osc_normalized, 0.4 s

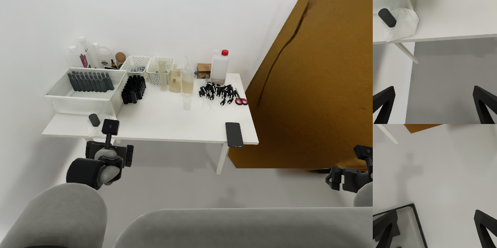R 323 -463 132, 40 -13 -91, -29 -96 0, 89. L 433 294 176, 74 15 -66, 1 -98 -21, 89. Base. Camera 63 57 696, 69 -2 -73, -1 -100 1

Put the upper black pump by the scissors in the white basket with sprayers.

[0.000, 0.000, 0.000, -0.003, 0.002, -0.003, -0.98, 0.000, 0.000, 0.000, 0.000, 0.000, 0.000, -0.97, 0.085, 0.036, 0.001]
